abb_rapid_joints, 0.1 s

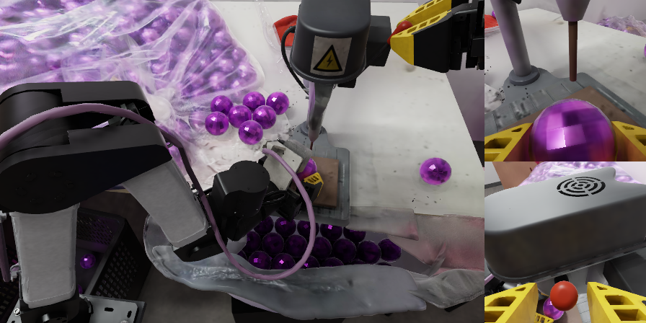R joints 6 75 74 -39 -58 -31, 304 -136 323, 31 89 -34, 93 -36 -8, 35. L joints -58 116 32 70 -20 -4, 283 -36 63, 77 -59 -23, -61 -79 -1, 52. Camera -77 1 550, 60 12 -79, 12 -99 -5
T_ROB_R: MoveAbsJ [6.1,74.9,74.0,-39.5,-58.0,-31.2], vmax, fine, tool0;
T_ROB_R: g_MoveTo 35.1;
T_ROB_L: MoveAbsJ [-57.8,115.5,32.0,69.7,-19.7,-4.2], vmax, fine, tool0;
T_ROB_L: g_MoveTo 52.0;

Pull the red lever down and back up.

T_ROB_R: MoveAbsJ [8.2,74.5,73.3,-35.4,-54.8,-28.8], vmax, fine, tool0;
T_ROB_R: g_MoveTo 34.6;
T_ROB_L: MoveAbsJ [-57.2,117.0,34.1,69.3,-18.6,-4.2], vmax, fine, tool0;
T_ROB_L: g_MoveTo 47.3;
